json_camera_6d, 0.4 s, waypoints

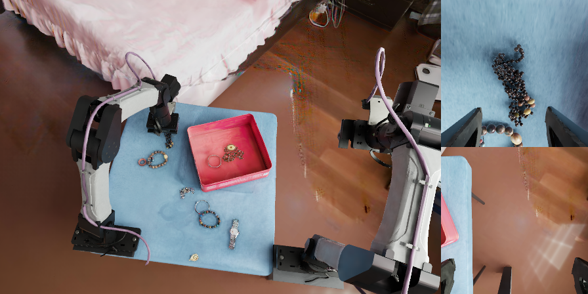R 356 -23 695, 5 -1 100, 99 12 -5, 90. L -198 -49 991, -3 48 88, 100 6 0, 49. Camera 908, 2 -46 -89
{"right": {"position": [0.356, -0.023, 0.695], "rotation": [0.124, -0.992, -0.011, 0.991, 0.124, -0.048], "gripper": 0.090}, "left": {"position": [-0.198, -0.049, 0.991], "rotation": [0.054, -0.877, 0.477, 0.998, 0.062, -0.001], "gripper": 0.049}}

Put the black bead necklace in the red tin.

{"right": {"position": [0.356, -0.023, 0.695], "rotation": [0.123, -0.992, -0.011, 0.991, 0.124, -0.048], "gripper": 0.090}, "left": {"position": [-0.198, -0.032, 1.024], "rotation": [0.014, -0.879, 0.477, 1.000, 0.026, 0.018], "gripper": 0.049}}
